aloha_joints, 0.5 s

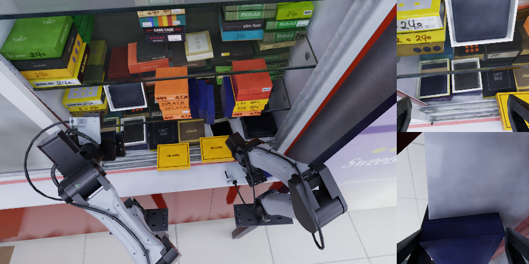R joints 26 71 31 -54 19 -79, 156 -217 24, 8 -32 -94, 97 26 0, 78. L joints 41 40 67 -66 34 26, 194 277 314, 85 1 -53, 0 -100 -2, 97. Camera -147 15 896, 50 -2 -87, -5 -100 -1
[0.722, 0.706, 1.162, -1.153, 0.587, 0.458, 0.99, 0.445, 1.246, 0.548, -0.937, 0.336, -1.379, 0.80]

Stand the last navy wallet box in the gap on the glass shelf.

[0.722, 0.706, 1.162, -1.153, 0.587, 0.458, 1.00, 0.446, 1.244, 0.532, -0.927, 0.343, -1.377, 0.54]
